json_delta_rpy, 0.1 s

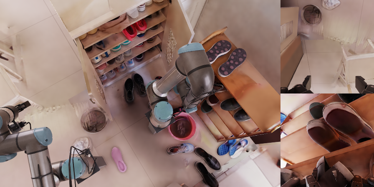R -30 -748 619, -33 -62 -71, 88 -47 0, 56. L 379 356 986, 47 -1 -88, 2 100 0, 87. Camera -148 -45 1979, 25 -16 -95, -53 -85 0

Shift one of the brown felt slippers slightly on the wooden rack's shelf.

{"right": {"grip": 0.21}}
